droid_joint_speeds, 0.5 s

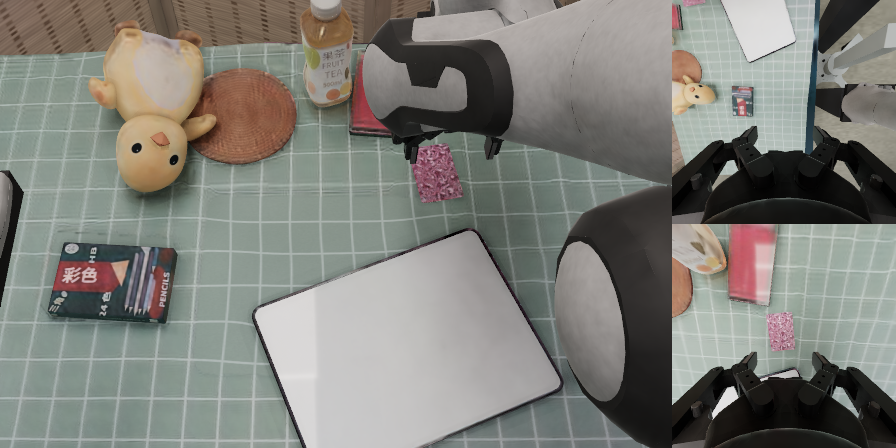R joints 6 36 2 -101 -1 136 -40, 654 -155 79, -1 1 -100, 6 -100 -1, 85. L joints 0 -41 1 -154 0 113 45, 327 255 310, 0 -1 -100, -100 -1 0, 85. Camera 103 -13 867, 50 0 -87, -1 -100 0

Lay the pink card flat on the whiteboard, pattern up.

[0.03, 0.05, -0.02, 0.03, 0.00, 0.03, -0.06, 0.00, 0.00, 0.00, 0.00, 0.00, 0.00, 0.00, 0.00, 0.00]
